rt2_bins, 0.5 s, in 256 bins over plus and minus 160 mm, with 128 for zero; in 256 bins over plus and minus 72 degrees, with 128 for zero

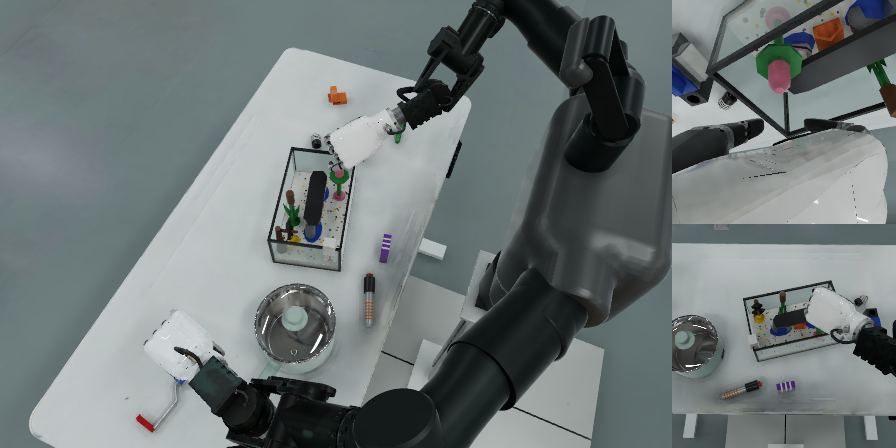R 417 -77 171, 48 -10 -87, 26 97 3, 33, tips -30 97 192, -31 164 205, -32 117 142, -51 122 141, -69 129 139. L 473 389 201, 26 -34 -90, 92 -19 34, 46, tips 11 91 200, 12 166 210, 20 115 147, 38 118 146, 56 125 146. Camera 148 525 1002, 21 -46 -86, -91 -41 0

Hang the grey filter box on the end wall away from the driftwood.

0 138 127 126 146 139 109 157 128 128 128 128 128 128 128 128 128 128 128 128 128 128 128 128 128 128 128 128 128 135 128 128 128 128 128 128 128 128 128 128 128 128 128 128 128
